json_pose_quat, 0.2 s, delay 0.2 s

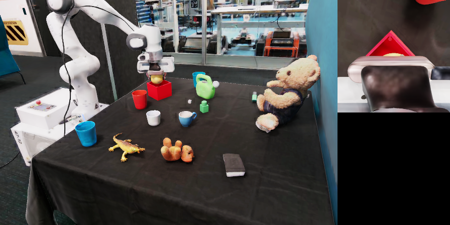R 376 171 112, 1 -1 -100, -95 -32 0, 61. Camera 998 -914 542, -41 79 -46, 90 43 -7
{"arm": {"position": [0.376, 0.171, 0.112], "rotation": [0.001, 0.813, -0.583, 0.005], "gripper": 0.061}}

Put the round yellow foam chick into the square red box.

{"arm": {"position": [0.383, 0.178, 0.105], "rotation": [0.000, 0.809, -0.588, -0.003], "gripper": 0.056}}
